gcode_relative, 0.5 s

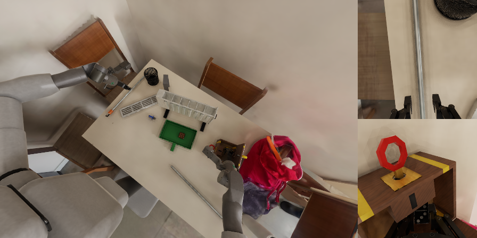R 539 -372 58, 57 5 -82, 81 8 58, 19. L 516 375 62, 31 -1 -95, -1 -100 0, 30. Camera 353 -161 871, 22 16 -96, 58 -81 0

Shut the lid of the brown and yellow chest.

T1 G91 G1 X-0.6 Y0.7 Z-0.9 A-0.3 B0.4 C0.0 S34.5
T2 G91 G1 X0.0 Y0.0 Z0.0 A0.0 B0.0 C0.0 S29.9
